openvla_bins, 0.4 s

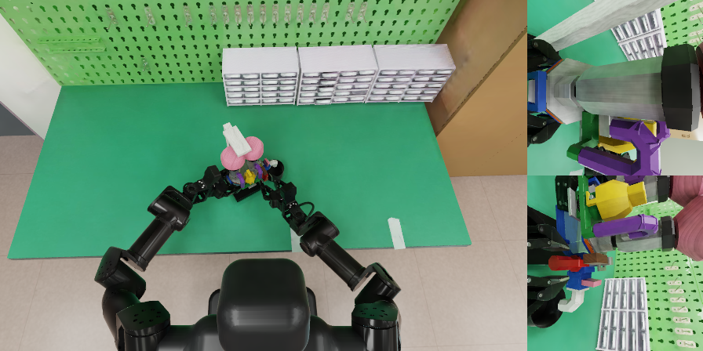R 10 17 1247, -52 -66 54, 86 -42 30, 34. L -97 13 1245, 77 -26 58, 51 80 -31, 56. Camera 1248, 0 -45 -89

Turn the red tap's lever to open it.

128 128 128 129 128 129 17 128 128 128 128 128 128 102
